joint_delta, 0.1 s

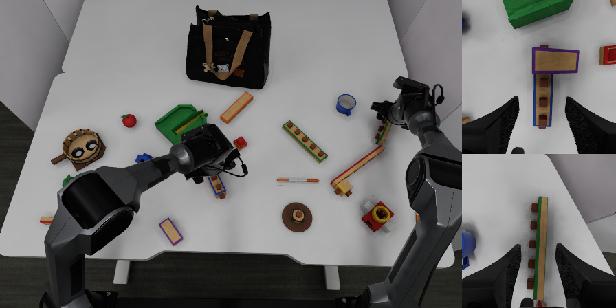R joints -18 129 -97 -16 33 22, 525 -470 60, 43 -25 -87, -43 -90 4, 46. L joints -44 117 -86 14 58 -78, 333 52 68, 15 8 -99, 45 -89 0, 61. Camera -3 -9 848, 44 1 -90, 3 -100 0

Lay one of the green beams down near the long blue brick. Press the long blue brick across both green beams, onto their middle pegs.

R493505484515508514499 L500500500500500500499
